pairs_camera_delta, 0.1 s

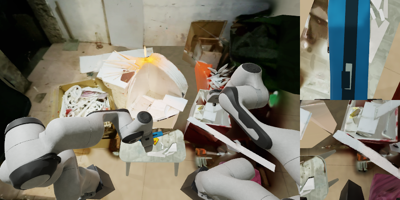R 393 26 860, -1 54 84, 100 8 -5, 78. L -39 234 980, -5 55 84, 31 80 -51, 28. Camera 1154, 1 -53 -85

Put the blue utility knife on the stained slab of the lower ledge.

R: position x=+0 y=+0 z=+0 | L: position x=-13 y=-50 z=-16 rotation rx=+0.2 ry=-15.2 rz=-23.8 grip=-4
